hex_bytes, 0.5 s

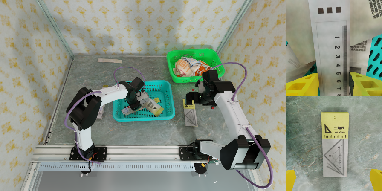R 303 701 358, -1 97 25, 100 2 -5, 92. L -47 831 405, 16 98 11, 50 1 -87, 34. Camera 855, 0 87 50, 100 0 0

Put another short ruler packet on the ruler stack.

90F68C7CDAEBAF994E03A80E7FF7D28098037E2B10
